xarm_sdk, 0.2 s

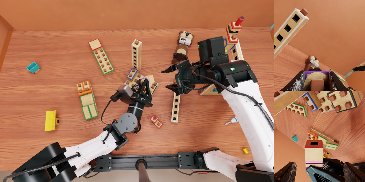R 301 -85 255, 24 65 -72, -79 -30 -53, 52. L 298 4 233, 96 -29 5, -25 -68 69, 30. Camera 60 34 796, 34 -1 -94, -3 -100 0
right.set_servo_cartesian([300.6, -84.6, 254.5, -143.6, 26.2, -51.4])
right.set_gripper_position(462)
left.set_servo_cartesian([298.2, 4.1, 232.5, 85.5, -45.9, 76.3])
left.set_gripper_position(268)

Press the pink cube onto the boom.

right.set_servo_cartesian([306.4, -70.8, 260.1, -142.6, 27.9, -50.5])
right.set_gripper_position(458)
left.set_servo_cartesian([299.9, -0.5, 240.4, 84.4, -45.2, 77.0])
left.set_gripper_position(0)
